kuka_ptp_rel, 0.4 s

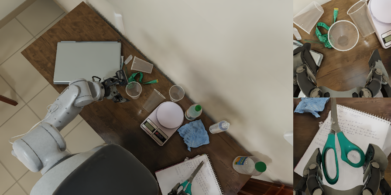R joints -149 -70 88 -133 -75 15 3, 223 -248 91, 86 2 -51, 1 -100 -4, 86. L joints 107 -72 -107 -129 58 -26 -61, 356 283 152, 64 -30 -70, -42 -91 0, 105. Camera 212 -5 1251, 17 17 -97, 70 -71 0

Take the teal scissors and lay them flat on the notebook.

R: PTP_REL {A1 0.10, A2 -1.08, A3 -0.68, A4 0.74, A5 -1.54, A6 1.82, A7 -0.47}
R: GRIP(75.2)
L: PTP_REL {A1 0.04, A2 -0.04, A3 0.00, A4 -0.03, A5 0.08, A6 0.04, A7 0.03}
L: GRIP(106.1)
